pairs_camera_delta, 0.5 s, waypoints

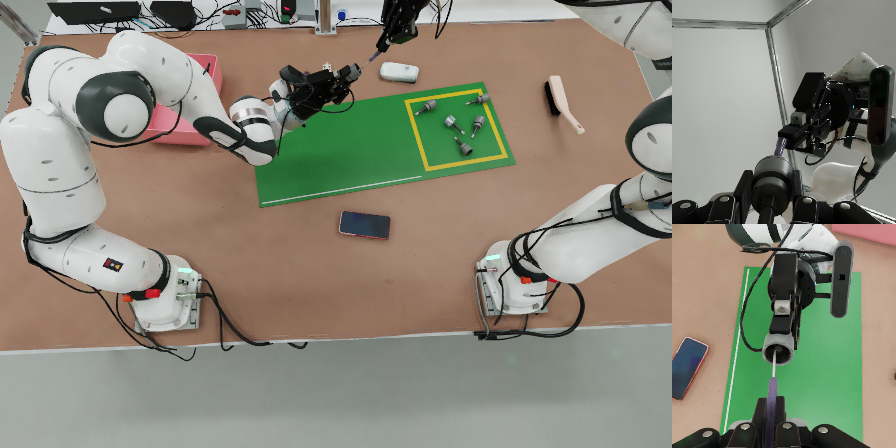R 109 -413 752, -39 42 82, -29 -90 32, 10. L 34 -373 815, 80 -30 -52, -56 -6 -83, 32. Camera 1018, 1 -31 -95

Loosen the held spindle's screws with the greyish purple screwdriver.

R: position x=+6 y=+6 z=-2 rotation rx=+10.2 ry=-3.8 rz=-6.1 grip=-10 | L: position x=+8 y=-1 z=-1 rotation rx=-16.4 ry=+7.8 rz=+11.5 grip=-32
